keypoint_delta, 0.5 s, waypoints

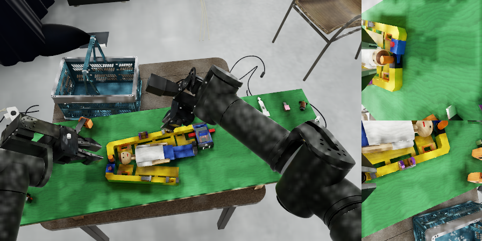R -42 731 467, -49 87 5, 10 0 99, 16. L -239 711 358, 62 77 16, -25 0 97, 27. Camera 937, 0 84 55, 100 0 0

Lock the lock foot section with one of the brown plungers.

R499514499500499515497499484 L500500500499500505502500496
